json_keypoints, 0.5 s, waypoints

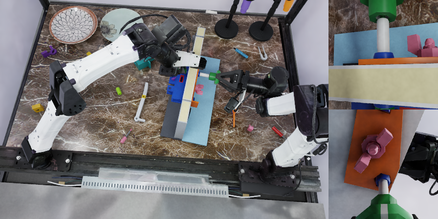R 294 -202 171, 17 99 1, -31 5 95, 45. L 311 -75 181, 14 -53 -84, -96 15 -25, 16. Camera -156 -26 926, 39 1 -92, 6 -100 2
{"right": {"points": [273.3, -319.9, 170.2, 303.8, -203.3, 139.8, 283.8, -200.1, 202.0]}, "left": {"points": [294.2, -12.2, 281.6, 293.3, -72.4, 176.3, 327.7, -78.0, 185.3]}}

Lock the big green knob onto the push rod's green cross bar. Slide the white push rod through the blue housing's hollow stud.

{"right": {"points": [275.1, -310.1, 170.2, 303.7, -193.1, 145.4, 287.5, -190.6, 196.5]}, "left": {"points": [294.3, -11.8, 281.6, 301.0, -73.3, 178.3, 320.1, -76.4, 183.3]}}
